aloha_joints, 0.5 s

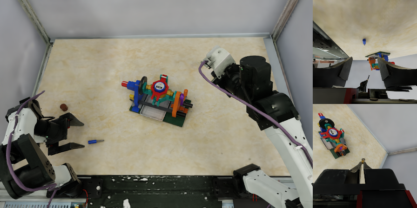R joints 22 55 68 -40 0 -32, 288 -214 309, 81 34 -48, 55 -70 45, 7. L joints 29 74 43 -66 23 -70, 182 293 86, 9 -40 -91, 98 18 2, 85. Camera -167 -35 953, 49 4 -87, 1 -100 -4
[0.503, 1.299, 0.755, -1.147, 0.407, -1.219, 0.99, 0.378, 0.958, 1.182, -0.702, -0.005, -0.557, 0.08]

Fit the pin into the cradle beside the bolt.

[0.499, 1.304, 0.750, -1.149, 0.392, -1.226, 1.00, 0.378, 0.958, 1.182, -0.703, -0.005, -0.551, 0.00]
